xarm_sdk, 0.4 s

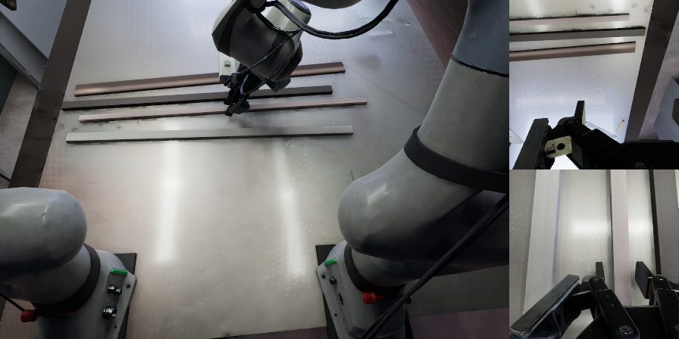R 469 -7 24, -2 46 -89, 100 5 0, 38. L 348 351 410, 49 -1 -87, -2 100 -2, 88. Camera -124 -38 706, 49 -4 -87, -5 -100 2
right.set_servo_cartesian([469.1, -6.8, 24.1, 179.8, -27.7, 93.0])
right.set_gripper_position(369)
left.set_servo_cartesian([347.6, 350.8, 410.3, -178.6, 29.6, -178.3])
left.set_gripper_position(848)

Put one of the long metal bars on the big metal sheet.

right.set_servo_cartesian([472.7, -4.6, 19.0, 180.0, -28.1, 92.9])
right.set_gripper_position(373)
